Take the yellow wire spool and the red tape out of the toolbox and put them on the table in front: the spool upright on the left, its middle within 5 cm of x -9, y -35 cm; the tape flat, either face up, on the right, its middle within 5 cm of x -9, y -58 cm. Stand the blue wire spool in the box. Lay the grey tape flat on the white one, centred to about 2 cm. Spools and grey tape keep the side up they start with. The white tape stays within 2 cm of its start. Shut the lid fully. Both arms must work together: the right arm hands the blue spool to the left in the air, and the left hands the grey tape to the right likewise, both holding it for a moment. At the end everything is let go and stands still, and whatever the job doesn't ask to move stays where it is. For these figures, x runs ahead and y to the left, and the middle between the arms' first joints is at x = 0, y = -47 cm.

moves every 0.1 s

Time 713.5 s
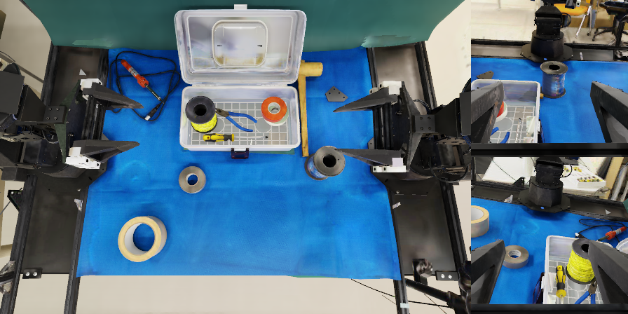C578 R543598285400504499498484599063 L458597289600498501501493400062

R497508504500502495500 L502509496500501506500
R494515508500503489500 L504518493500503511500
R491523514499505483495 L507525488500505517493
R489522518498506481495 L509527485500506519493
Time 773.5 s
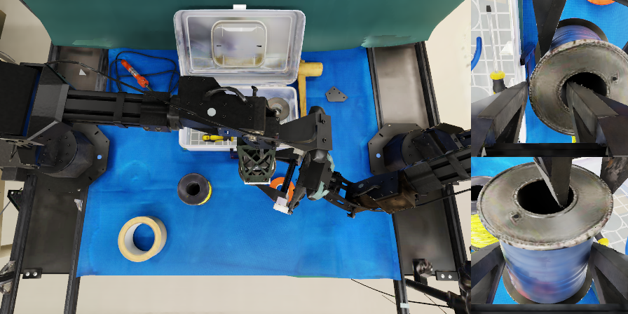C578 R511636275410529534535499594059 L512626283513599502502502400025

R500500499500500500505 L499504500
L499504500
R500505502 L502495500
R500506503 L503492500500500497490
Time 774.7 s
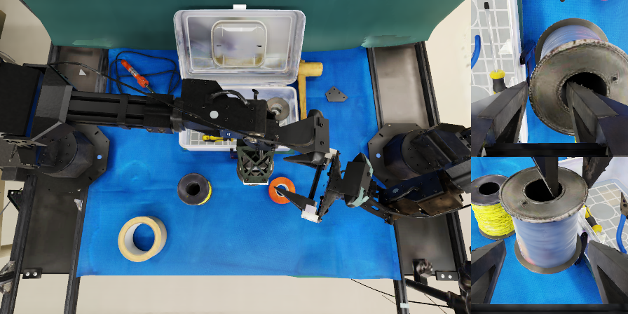C578 R523630271410529532535502594062 L512628283512599502499503400025

R505500516496499497491 L488498514500507500490
R504494529492497496491 L486502519499506501490
R503490539490497496494 L487504520499505501490
R502491541492498496489 L485504520499506502490
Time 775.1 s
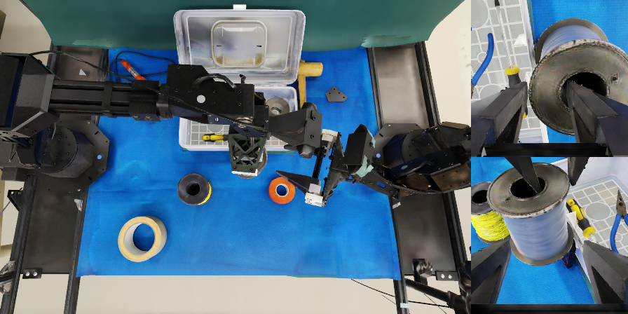C578 R523625279410533527532512594052 L508626288513599501489503401025

R502492539494498496489 L484505519499507502490
R501492539495498496494 L484504519499507501490
R502498526497499497500 L488505514499504501490
R501497526498499496490 L488505514499504502490
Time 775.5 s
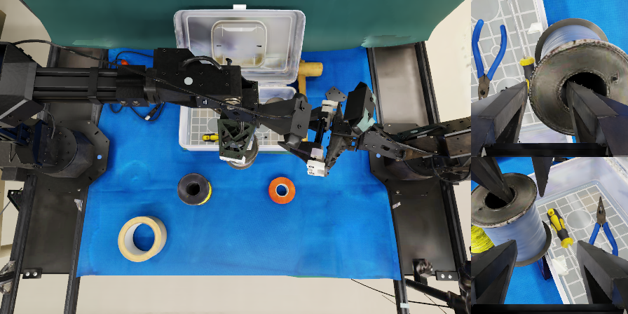C578 R523622291410537523531517593042 L505626293514599500481502402025

R499493527497498495490 L486505515499506502490
R497489539497499495494 L484505518499507502490
R498492528498500497500 L487506515499504502490
R498492526499499496490 L487506516499504502490
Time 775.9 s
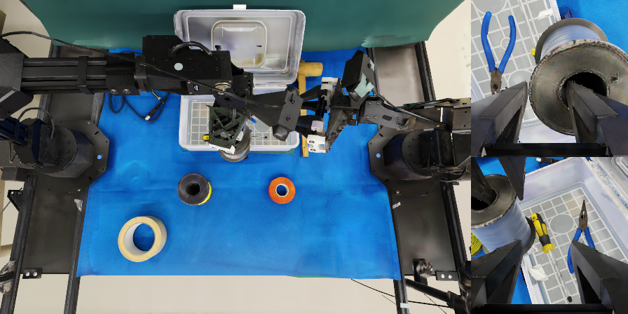C578 R523618302412542521531518593033 L501626298514599499472502404025

R496489527499497494490 L486507515499506502490
R496486538499498493493 L484506517499507502490
R498491529499500495500 L487507514499504502490
R497493527500498493490 L487506514499504502490
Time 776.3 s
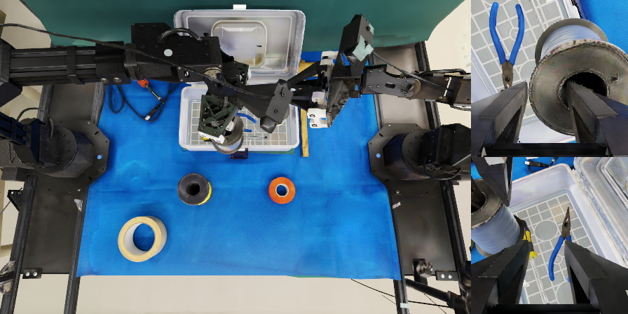C578 R523614311413546519530518594025 L498625302514599498465503406025

R495492529500496491490 L486507514498506502490
R496489539500496490494 L484508517498507503490
R498494529499498493500 L487507514498504502490
R497494527499497492492 L487508514499504503490
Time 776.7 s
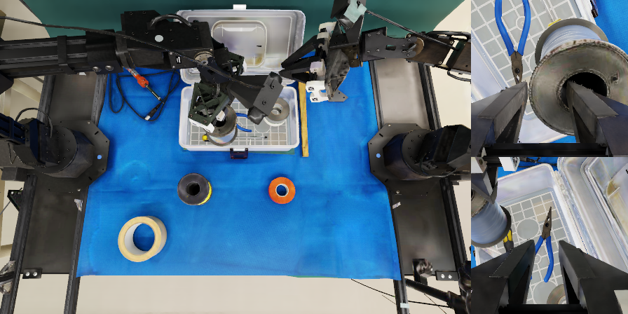C578 R522610322417554515527514595014 L494625307514599497457503410025

R495491530500495489492 L485508514498506502490
R496488538500494487500 L483508516498507503490
R498488542499494486493 L481508520498507503490
R497488541499493486493 L481508520498508503490
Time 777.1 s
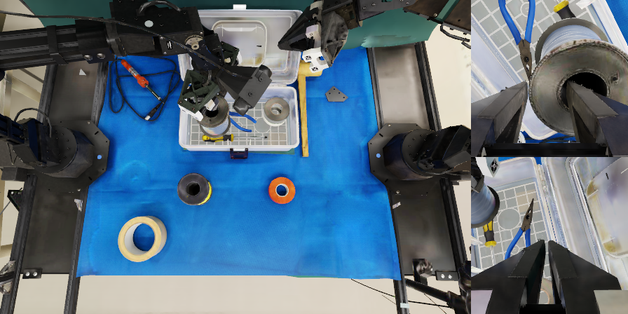C578 R521605334425566510521509597000 L490625312513599495447503415025

R497489535500493487500 L482509518498507503490
R497489535500493487500 L482509517498507503490
R497489534500493487500 L481509517498507503490
R497489531500494488500 L482508516497506503490
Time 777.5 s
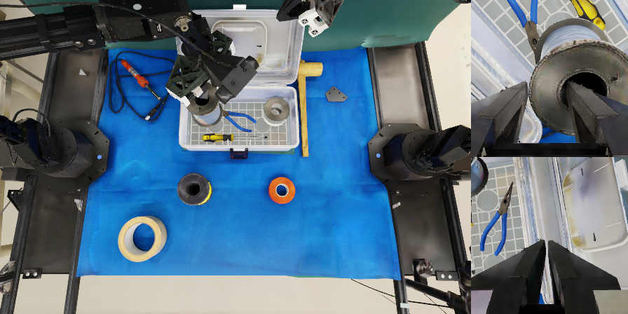C578 R520601346436577505514505599000 L486625319513599494438503421025

R498493521500496492500 L487509510497503503490
R498494517500497494500 L491509503497501503490
R497494516500497494500 L494510499497500503490
R498494515500497494500 L495509498498500503490
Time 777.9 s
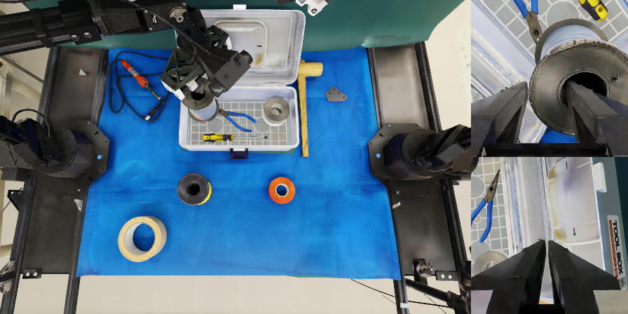C578 R520598352444583503510503600000 L484624321513599493437503423025

R499495514500498495500 L495509499498500503490
R499496511500499497500 L495509499498499503490
R499497510500499497500 L496508499498499503490
R498497509 L498506500
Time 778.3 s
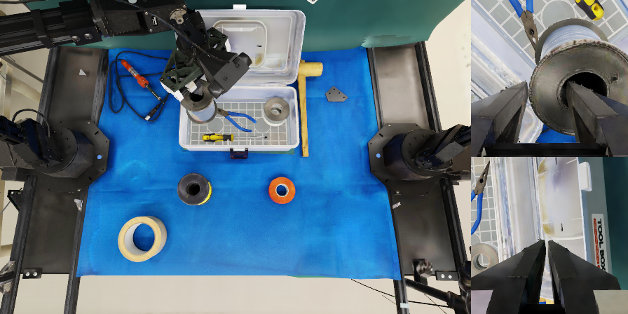C578 R520597356448585503508501600000 L483625320511599492437501423025

R499496508500499498500 L499505500
R499496508500498498500 L500505501
R499497506 L500504500
R499498504 L500503500
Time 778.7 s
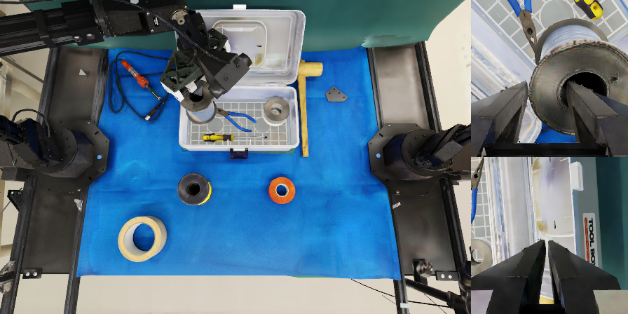C578 R519596358450587503506500600000 L483626320510599492437500423025

R499499502
hold
hold
hold
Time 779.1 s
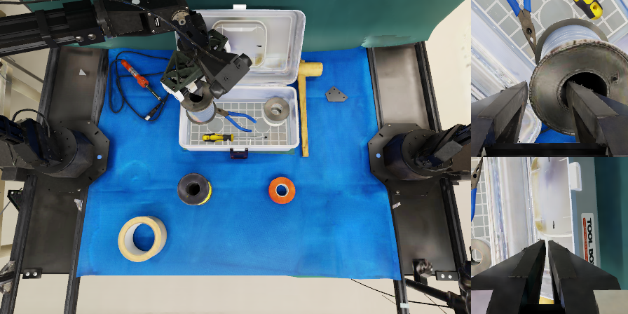C578 R519596359450587503506500600000 L483627320510599492437500423025

hold
hold
hold
hold
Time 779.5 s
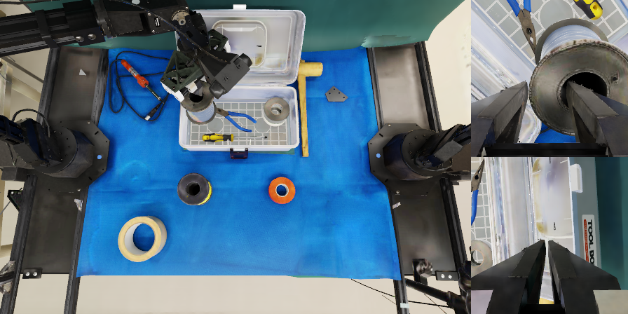C578 R519596359450586502506501600000 L483627320510599492437500422025

L498505501499500499490
L495512502
L495524503
L496531503499501498490
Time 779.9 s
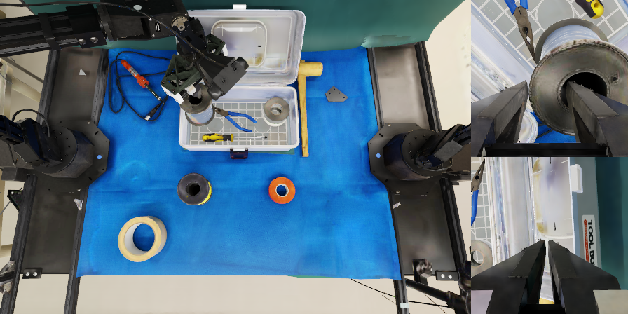C578 R519596359450586502506501600000 L481632321510599490438499422025

L498538502
L498541502
L499534500
L500526499
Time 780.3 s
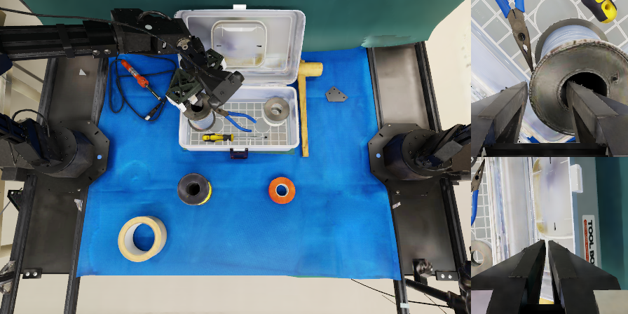C578 R519596359450586502506501600000 L480645321511599490438499422025

L501516499
L500512499
L500507499
L500504499
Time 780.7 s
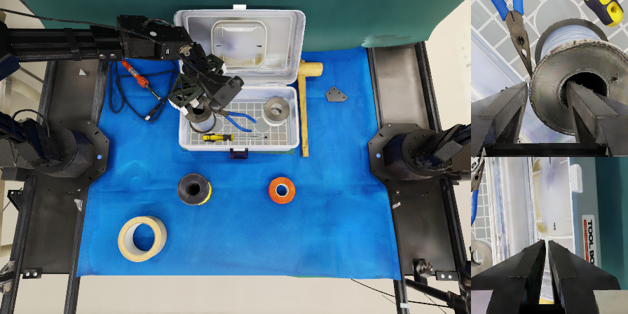C578 R519596359450586502506501600000 L481648322511599490438499422025

L500502498
hold
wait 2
L500501499501502500514
L500500499501501500514
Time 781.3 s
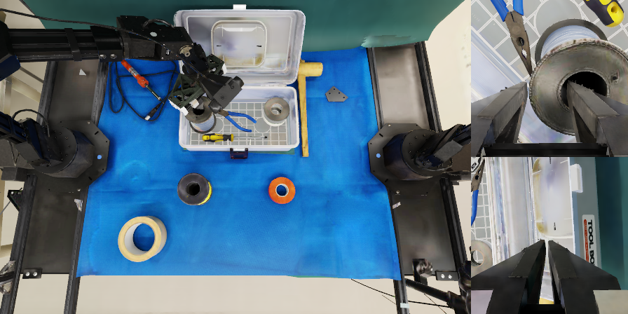C578 R519596359450586502506501600000 L481649322512599490438499422031

L500500499500501500512
hold
hold
hold
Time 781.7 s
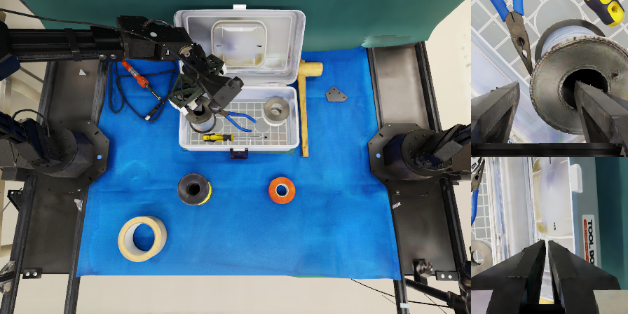C578 R519596359450586502506501600000 L481649322512599490437500422038

hold
L500496499
L501493498
L503479498
L505465499
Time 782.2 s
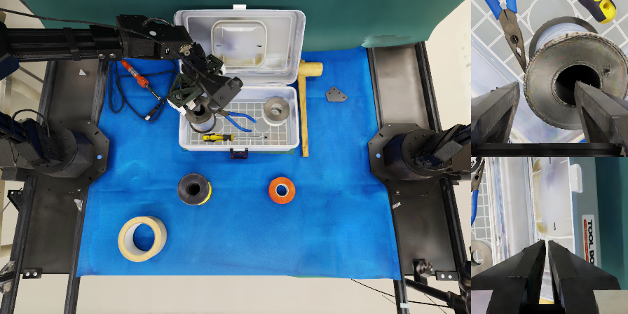C578 R519596359450586502506501600000 L480646321510599489437497423038

L507453506504498496500
L507451513507496494500
L507459521511492490500
L507468528513490487500
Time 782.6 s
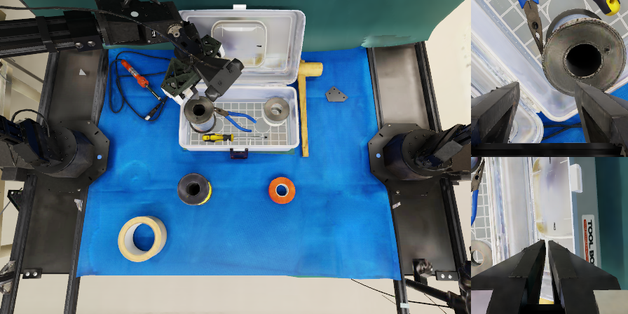C578 R519596359450586502506501600000 L481633324516599497441507420038

L507475533515489486500
L504479536515488486500
L502481537515487486496
L502481536515487486500
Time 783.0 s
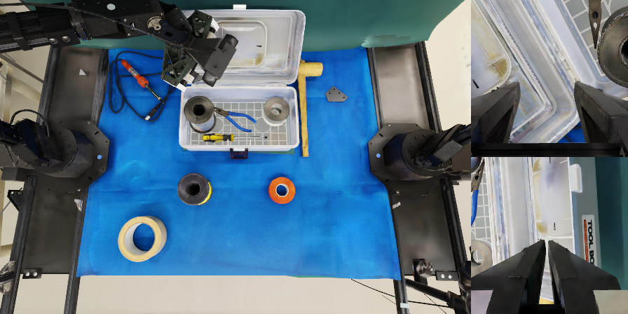C578 R519596359450586502506501600000 L483627334529595514453527416037

L502481536515487486500
L502480536515487486500
L502480536515487486500
L502481537515488487500
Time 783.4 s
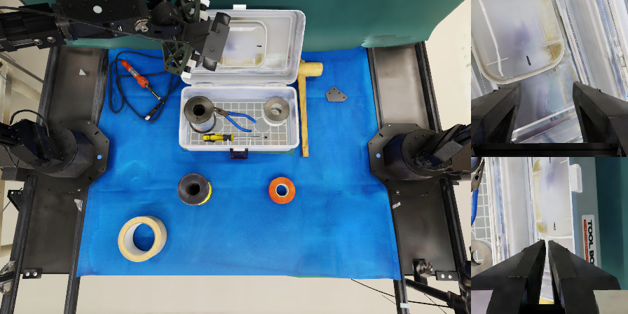C578 R519596359450586502506501600000 L484621346540584537474550417035

L502481534515489488500
L502483530513490489500
L501485526511492490500
L500489517508495494500
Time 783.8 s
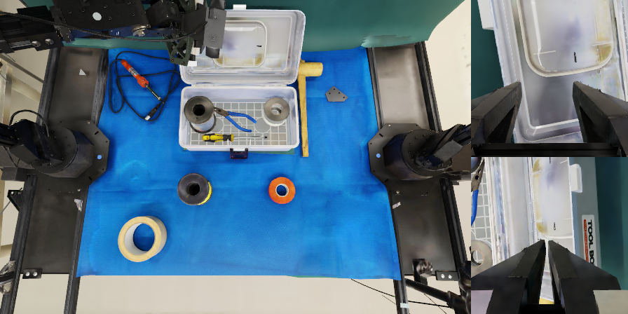C578 R519596359450586502506501600000 L485617354544573552489562423035

L500490515506496495500
L501490514506496495500
L501491514506496495500
L500493513505496496500
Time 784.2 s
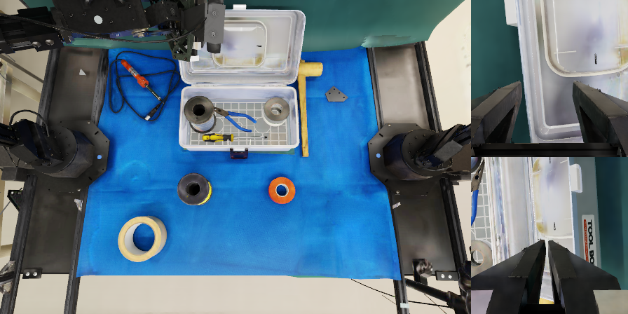C578 R519596359450586502506501600000 L485614358545567558495567426035

L500493513505496496500
L500494513504496496500
L499494513504497496500
L499496510503498497500
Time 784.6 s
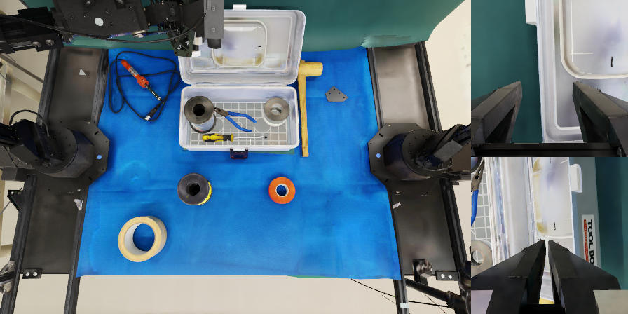C578 R519596359450586502506501600000 L485612360546563562500571429035

L499499507502498498500
L500498505
L500499505
L500499504
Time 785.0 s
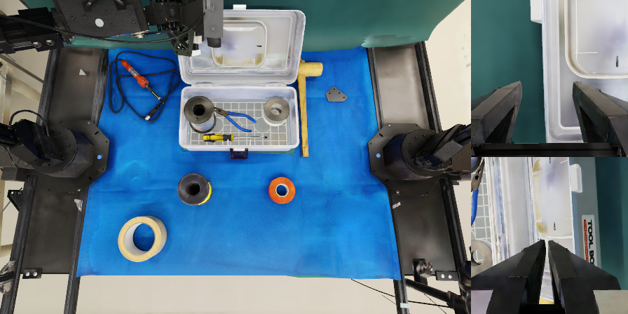C578 R519596359450586502506501600000 L485612361546562564501571430035

L500499504
L500499504
L500500503
hold
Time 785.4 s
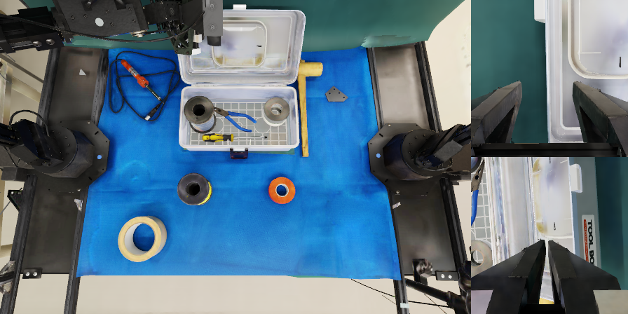C578 R519596359450586502506501600000 L484612362546561564502572430035

hold
hold
hold
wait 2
L504504506
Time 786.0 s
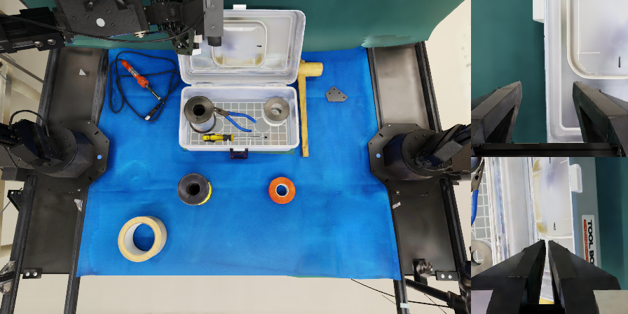C578 R519596359450586502506501600000 L485613362546562564501571430035

L508508511
L512515518
L516518522
L516517521
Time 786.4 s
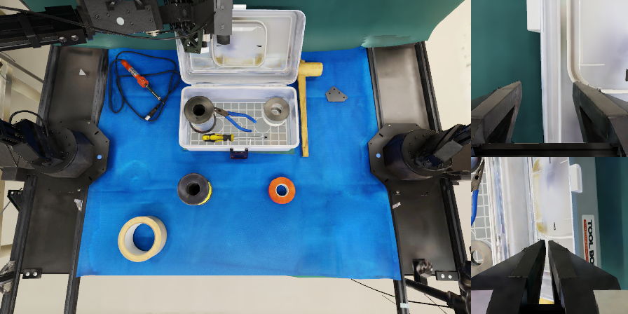C578 R519596359450586502506501600000 L488618367546562564501571430035

L513513518
L508505511
L505500505
L503496501
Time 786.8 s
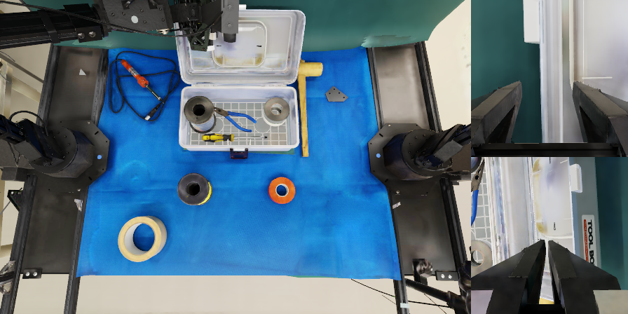C578 R519596359450586502506501600000 L491623371545562564501571430035

L502496500
L501495500500500499465
L501496500500500499465
L502495500501500499479
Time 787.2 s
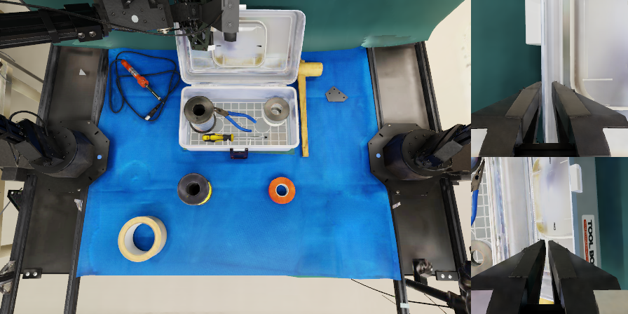C578 R519596359450586502506501600000 L491622371546562564502571430002

L501497499
L501497499
L500498500
L500492495505501500499
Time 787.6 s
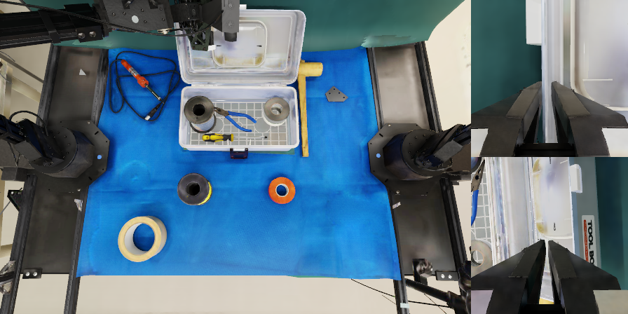C578 R519596359450586502506501600000 L491622371546561564502571430002

L500487489510501500499
L498479481517500501499
L498473474522501501499
L499473468525502501499
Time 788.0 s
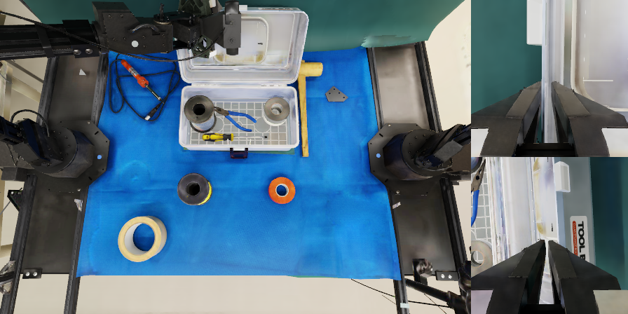C578 R519596359450586502506501600000 L491616366545549575504583444002

L498475466525502502499
L499478464525502502499
L499479463526502502499
R491500495 L499483461526502502499
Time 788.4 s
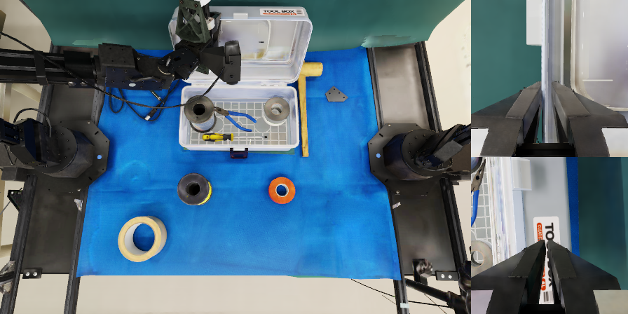C578 R519596359450586502506501600000 L491609355545526585503595469002

R481500491 L499486460526502502499
R469501484 L499489459526501502499
R463502479 L500492461525501502499
R473501484 L499496472518501502499
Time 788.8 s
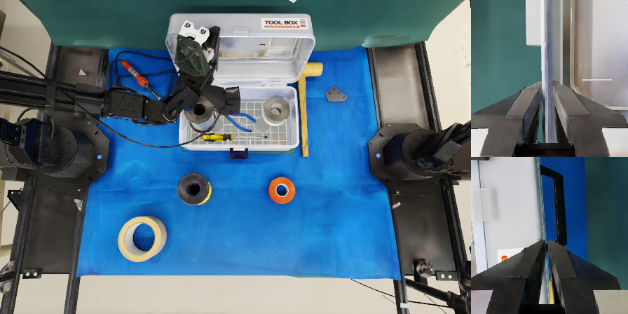C578 R510597354450587502506501600000 L491605343545503589502600495002

R477502486 L499498475516501502499
R479502489 L500499475516501502499
R479504490 L500499474516501502499
R483502490 L500500480513501502499
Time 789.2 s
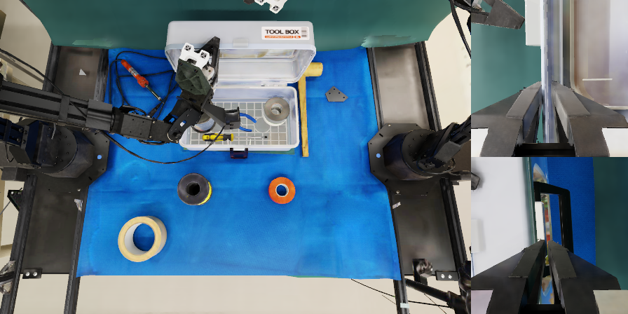C578 R504599351450587502506501600000 L491605337545490589501599510002

R487504490 L500501481512502502499
R490504493 L500501482511502501499
R492505494 L500502482511502501499
R493507493 L500502483510501501499
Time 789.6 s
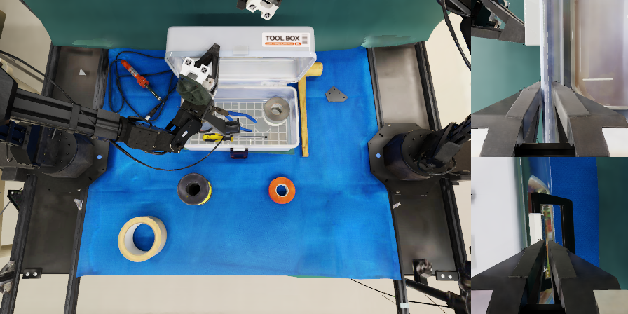C578 R500599349450586503506500600000 L491605333545482588501598520002

R494508493 L500502484509501502499
R495509493 L499502484508502502499
R495510493 L500503484508502502499
R496507493 L500503485507502502499
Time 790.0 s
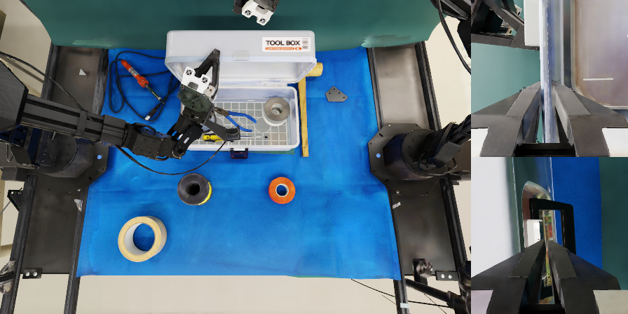C578 R499601348449586503506500600000 L491605330544477587501597526002

R498506495 L500502487506502501499
R499505496 L500501490504502501499
R500504497 L499502492503502502499
R500503497 L499502492503502502499
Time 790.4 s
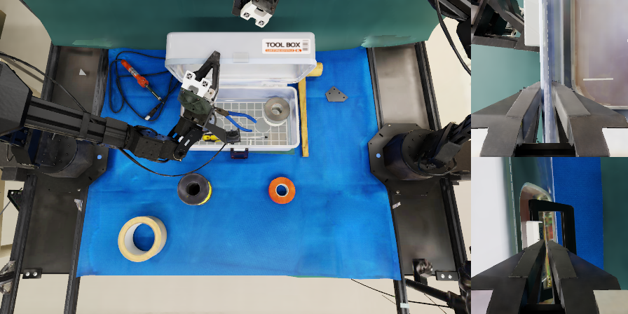C578 R498602347449586503506500600000 L492605330544475586501596527002

R500503497 L499502492503502502499
R500503498 L499502492503502502499
L500501493
L500501496
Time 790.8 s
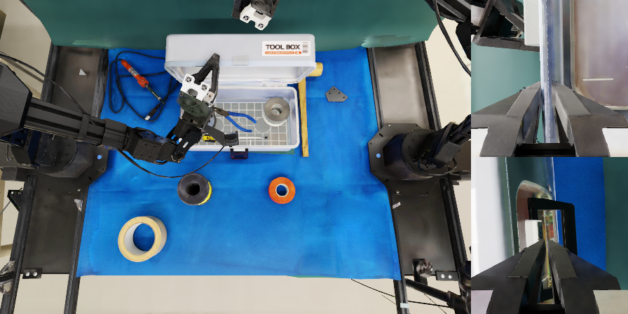C578 R498603347450587502506501600000 L491606328546474585500596529002

L500501497
L500501498
R500498499
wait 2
L500500500500500500535
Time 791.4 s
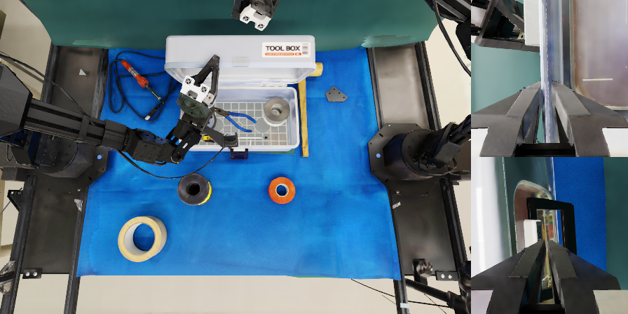C578 R498603347450587502506501600000 L491606327547473584500595530006

L500500500500500500535
L499501502499499499525
L498502505499498500507
L498502506
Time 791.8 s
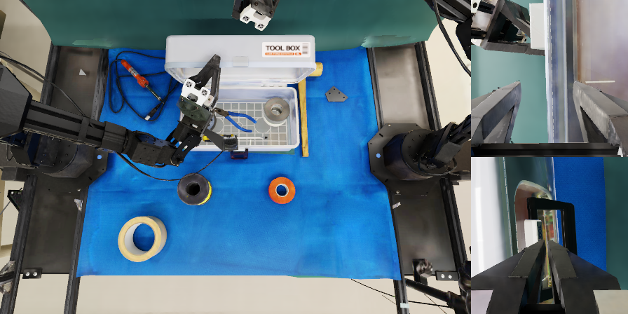C578 R498603347450587502506501600000 L492605326547473584500595531036

L499501505
L499500504
L494504494
L489507483
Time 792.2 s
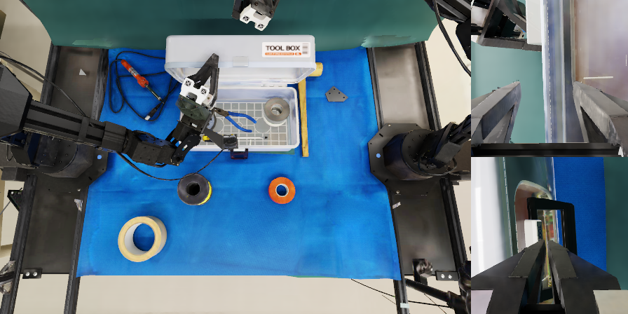C578 R498603347450587502506501600000 L490606326546473585499595530036

R500500497 L480502474498500499506
R500502493 L474497467495502500506
R500501491 L473491472494502499500
R500501488 L471485477493501499509
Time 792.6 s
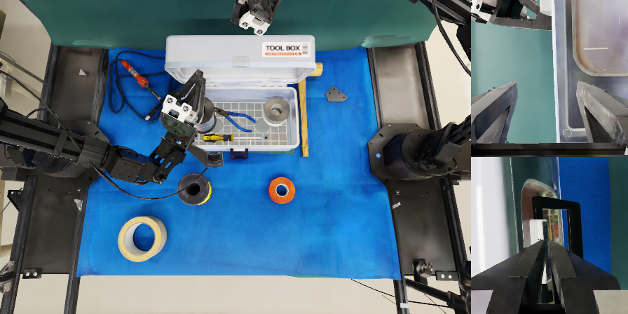C578 R498604344451587502506501600000 L483605317546478586499597525043

R500502485 L468482480492500500509
R501502485 L469480481492500499505
R501502483 L468480481491501499510
R501503482 L468480481491501499509
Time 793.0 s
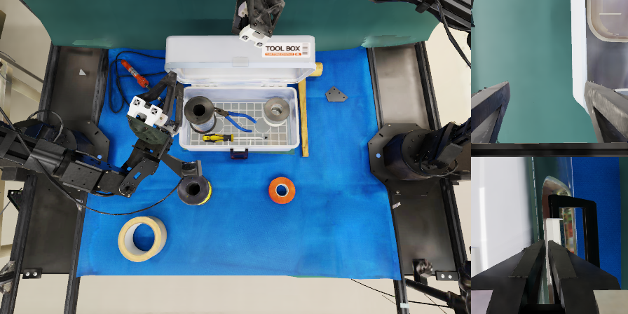C578 R498606340450587503506501600000 L472599311545487588500599515055

R501503482 L469481482491501500505
R500505477 L469482482491501500505
R499508473 L468482482491501500505
R499509473 L470483481491501500500
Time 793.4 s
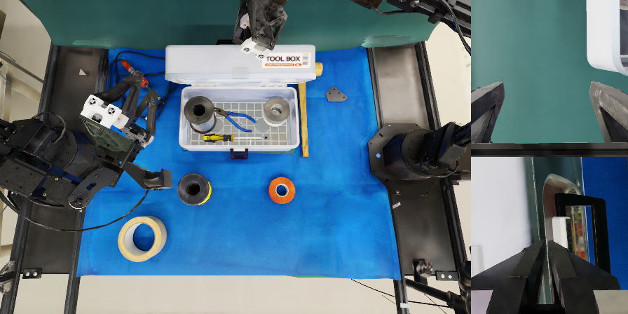C578 R499606335449586504507500600000 L462592306545495589500600505061

R499514467 L474485484492501500500
R500519462 L479486485494501500500
R500519464 L485487487495501500500
R501523465 L493491490497501499500
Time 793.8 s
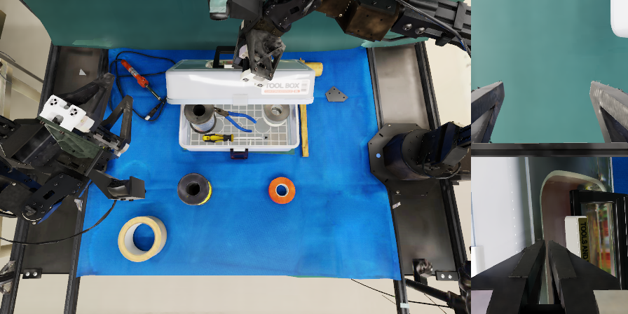C578 R498611322450586503507501600000 L453588301545503589499600497062

R501522465 L499495494
R500523466 L502497496
R500526467 L503497496
R501529469 L503497496
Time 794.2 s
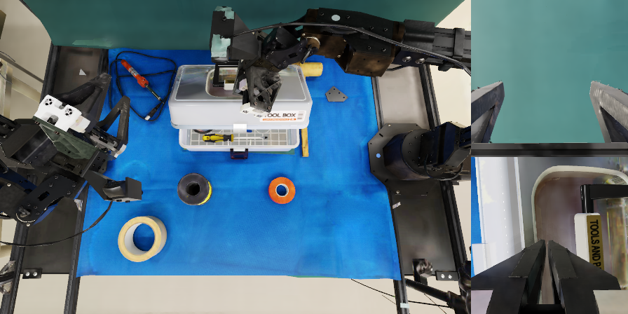C578 R499617312450587503507501600000 L452587301545503589500600497062

R501529472 L503497496
R501528475 L503498496
R501528477 L502499497
R501527482 L501499499
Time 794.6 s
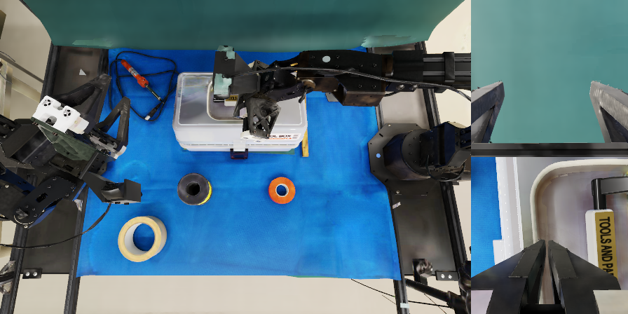C578 R499627302450586503507501600000 L453587300546503589500600496062

R500527486
R500524492
R500522497
R500517499
